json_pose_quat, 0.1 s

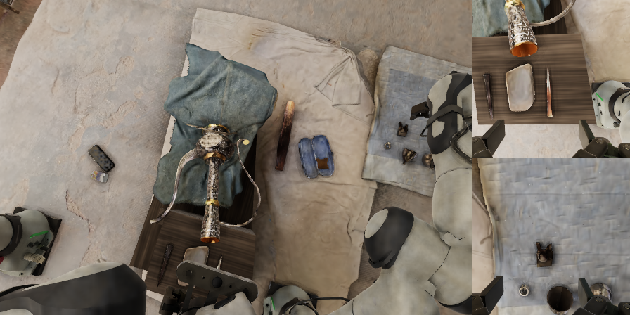R 718 -742 134, 2 0 -100, -1 -100 0, 87. L 91 -202 455, 1 0 -100, -2 -100 0, 88. Camera 277 -207 1045, 16 5 -99, 27 -96 0
{"right": {"position": [0.718, -0.742, 0.134], "rotation": [0.001, -1.000, 0.004, -0.010], "gripper": 0.087}, "left": {"position": [0.091, -0.202, 0.455], "rotation": [0.001, 1.000, -0.010, 0.004], "gripper": 0.088}}

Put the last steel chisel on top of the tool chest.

{"right": {"position": [0.706, -0.740, 0.136], "rotation": [-0.003, -1.000, 0.000, 0.002]}, "left": {"position": [0.089, -0.208, 0.449], "rotation": [-0.003, 1.000, 0.003, 0.000]}}
